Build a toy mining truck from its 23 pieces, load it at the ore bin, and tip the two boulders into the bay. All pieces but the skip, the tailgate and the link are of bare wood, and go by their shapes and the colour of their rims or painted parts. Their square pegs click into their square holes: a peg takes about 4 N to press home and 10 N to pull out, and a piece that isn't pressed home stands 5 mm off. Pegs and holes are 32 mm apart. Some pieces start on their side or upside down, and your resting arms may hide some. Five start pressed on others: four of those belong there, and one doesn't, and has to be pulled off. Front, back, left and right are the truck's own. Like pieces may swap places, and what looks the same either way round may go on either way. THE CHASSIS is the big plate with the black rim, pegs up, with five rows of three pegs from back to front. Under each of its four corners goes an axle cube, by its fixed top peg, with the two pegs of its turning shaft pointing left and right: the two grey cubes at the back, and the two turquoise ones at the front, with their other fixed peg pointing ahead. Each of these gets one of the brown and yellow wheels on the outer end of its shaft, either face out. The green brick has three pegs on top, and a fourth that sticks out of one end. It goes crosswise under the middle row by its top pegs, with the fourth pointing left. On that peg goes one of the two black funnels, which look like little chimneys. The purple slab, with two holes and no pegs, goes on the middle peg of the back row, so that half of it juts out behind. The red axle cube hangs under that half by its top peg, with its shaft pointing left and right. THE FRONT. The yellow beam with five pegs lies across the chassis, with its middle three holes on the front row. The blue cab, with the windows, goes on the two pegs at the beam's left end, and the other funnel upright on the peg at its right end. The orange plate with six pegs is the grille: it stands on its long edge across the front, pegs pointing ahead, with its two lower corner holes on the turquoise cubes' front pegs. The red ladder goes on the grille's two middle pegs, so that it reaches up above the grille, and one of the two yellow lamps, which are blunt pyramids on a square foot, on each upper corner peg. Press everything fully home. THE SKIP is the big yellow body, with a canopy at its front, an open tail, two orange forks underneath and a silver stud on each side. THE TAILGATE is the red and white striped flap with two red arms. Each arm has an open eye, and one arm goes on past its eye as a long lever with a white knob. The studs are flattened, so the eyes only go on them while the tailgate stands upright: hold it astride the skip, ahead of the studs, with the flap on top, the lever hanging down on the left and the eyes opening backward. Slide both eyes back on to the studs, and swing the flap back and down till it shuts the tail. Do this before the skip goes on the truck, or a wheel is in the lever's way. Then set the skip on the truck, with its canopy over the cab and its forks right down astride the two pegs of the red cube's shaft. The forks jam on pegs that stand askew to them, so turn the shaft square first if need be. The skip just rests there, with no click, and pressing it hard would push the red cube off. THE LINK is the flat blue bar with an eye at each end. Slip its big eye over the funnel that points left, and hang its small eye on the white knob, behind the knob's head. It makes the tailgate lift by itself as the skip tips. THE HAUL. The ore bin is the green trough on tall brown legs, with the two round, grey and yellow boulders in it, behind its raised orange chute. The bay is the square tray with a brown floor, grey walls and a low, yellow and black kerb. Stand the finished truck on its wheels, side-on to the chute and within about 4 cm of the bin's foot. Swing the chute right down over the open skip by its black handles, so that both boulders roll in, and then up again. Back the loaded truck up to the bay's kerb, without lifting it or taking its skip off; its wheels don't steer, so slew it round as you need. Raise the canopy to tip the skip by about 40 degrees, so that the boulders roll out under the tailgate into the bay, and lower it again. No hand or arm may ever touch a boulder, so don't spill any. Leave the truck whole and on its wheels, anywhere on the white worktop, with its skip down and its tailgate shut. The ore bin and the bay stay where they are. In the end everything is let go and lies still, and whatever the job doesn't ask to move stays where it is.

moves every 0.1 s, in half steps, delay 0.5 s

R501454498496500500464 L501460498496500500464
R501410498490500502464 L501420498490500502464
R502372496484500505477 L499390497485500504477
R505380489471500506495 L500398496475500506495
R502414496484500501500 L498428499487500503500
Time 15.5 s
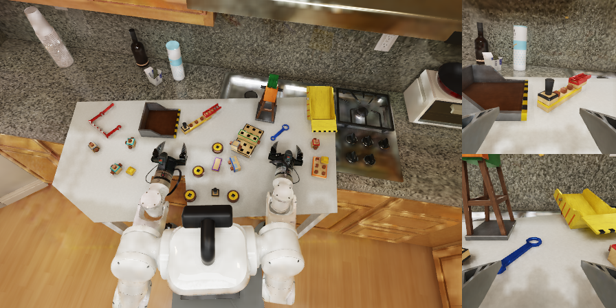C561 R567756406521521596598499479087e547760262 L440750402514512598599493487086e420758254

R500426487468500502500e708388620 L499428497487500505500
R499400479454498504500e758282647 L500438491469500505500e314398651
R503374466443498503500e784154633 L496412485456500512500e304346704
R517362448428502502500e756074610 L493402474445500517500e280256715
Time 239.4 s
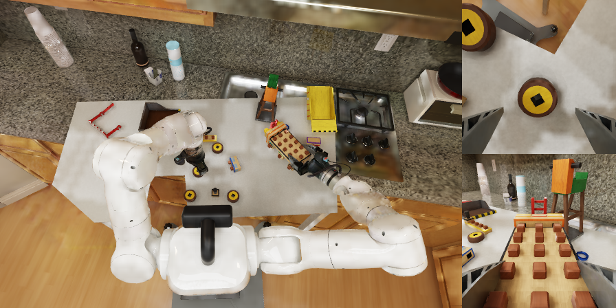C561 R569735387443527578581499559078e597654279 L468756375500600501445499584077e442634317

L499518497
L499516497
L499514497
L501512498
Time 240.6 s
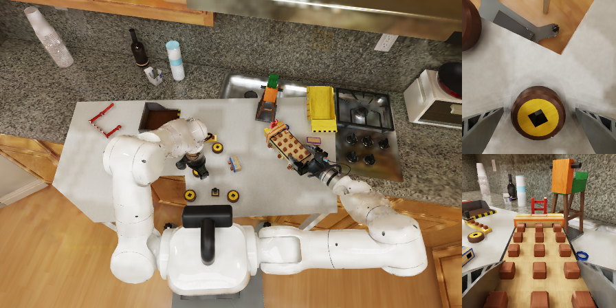C561 R569735387443527578581499559078e597654279 L468764375500600501445500584070e444637321

hold
hold
hold
hold
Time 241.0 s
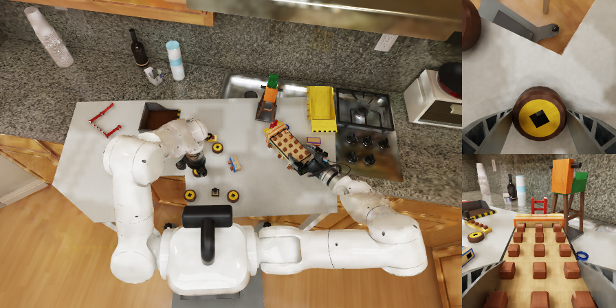C561 R569735387443527578581499559078e597654279 L468764375500600501445500584051e444637321

R489498499504494488490 L499470502499498497490
R479494501508488479490 L497440505501496494490
R473494500508488479490 L498432513504494493490
R467494499509486478490 L495440524503488484490
R456492498511482472490e491488496 L492446534504482473490
R451490500512480470490e493490492 L484442546507478468490
R450486502514480471490 L488440543505478467490
R452484503514478471490 L487440545502478468490
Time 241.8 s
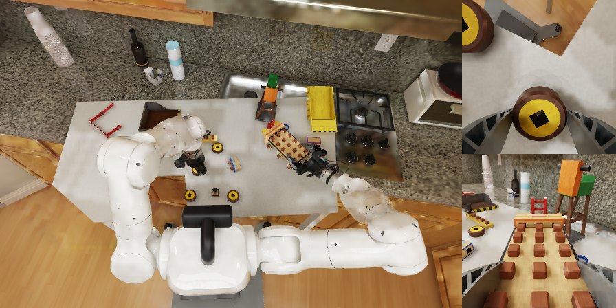C561 R567734387442530576577490563078e596653280 L468758374503600500444502583051e441635319

R451488500514478471490 L488440543501478467490
R451492500514478471490 L487438545499478466490
R449490499513478473490 L487438545498478468490
R450490502513478473490 L484440546496480467490
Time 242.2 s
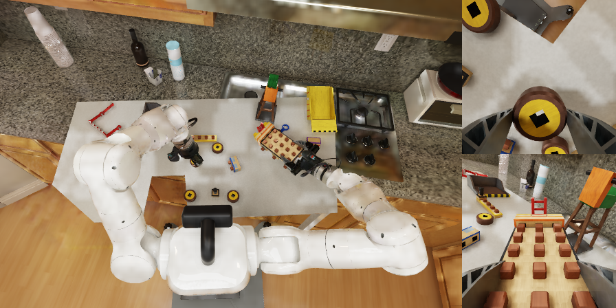C561 R559733387440536571565470570078e594650279 L467747380522598503435512575051e431633315

R452490503514478471490 L485442544496482467490e446526505
R451490500515476474490 L482444545494480466490
R451488500515476474490 L489442541494482466490
R450490502515476474490 L487446540493484465490
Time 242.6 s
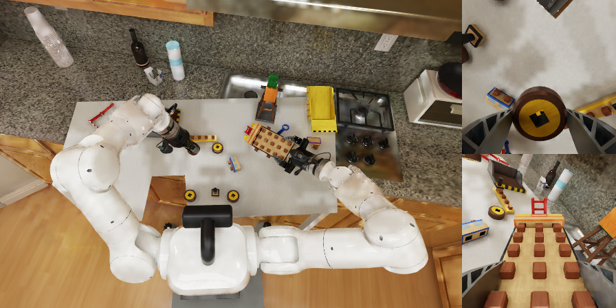C561 R550730388437541566545450574078e592647280 L465735388543590508429529565051e419635314

R450490502514474476490 L488450539493484465490
R452490503514474476490 L490472524496490480490
R454490504516476477490 L496490509498496495490
R454488504516474477490 Le514492503
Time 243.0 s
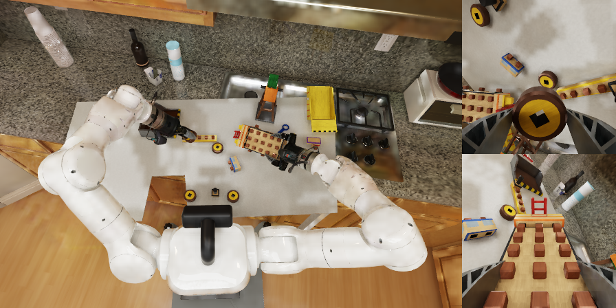C561 R540728388435547560521436574078e590645281 L463723396562577511431548553051e409640315

R452490503516474477490 Le517490502
R454490504516474477490 L495500502
R454488507517472479490 L496496503
R454488507517472479490 L499496502
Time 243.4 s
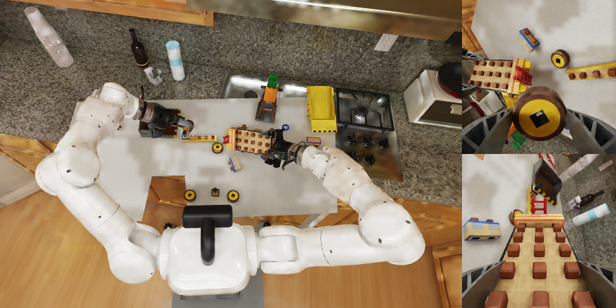C561 R530725389434553553496426568078e589643283 L461716402574565514436562546051e404644317

R456488507517472479490
R454486507516472481490
R454486507518472482490 Le517492502
R454486507518470482490 Le517490502
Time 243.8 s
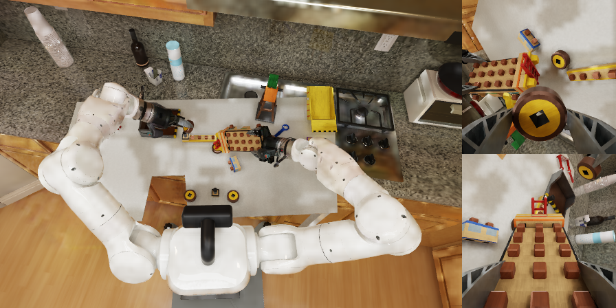C561 R520723389433558546471422555078e587642287 L461716402574565514437563545051e406644318

R455488505517470484490
R456488507517470484490
R459488506516472486490
R474492507511484492490
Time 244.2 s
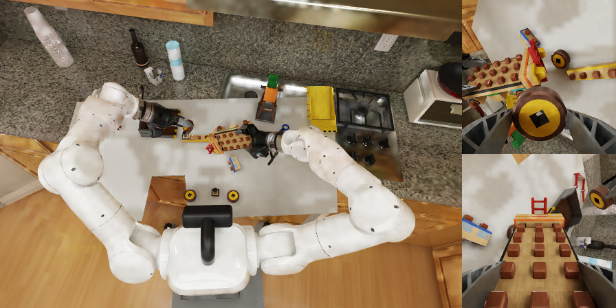C561 R511721390433562539450422538078e584640293 L461716402575565514437563545051e406643318

R480494508508486493490
R479494505509482491490
R477492506511482492490 Le514494503
R484494505507488495490 Le515492501
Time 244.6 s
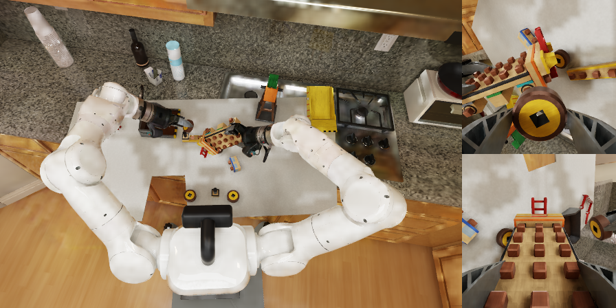C561 R501718390433567532435426516078e580638298 L461716402574565514436563545051e408643318

R487496505506490496490
R488496505507488495490
R487496505507488495490
R486496506507488495490
